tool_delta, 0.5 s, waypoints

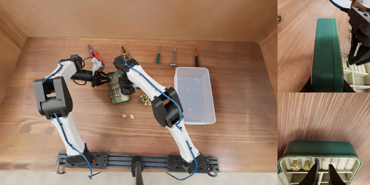R -79 816 326, -21 97 -11, 32 -4 -95, 14. L -167 775 390, 88 46 8, 26 -35 -90, 23. Camera 857, 0 93 37, 100 0 0

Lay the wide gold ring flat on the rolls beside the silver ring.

R533534454492521389516 L499500500501500499497
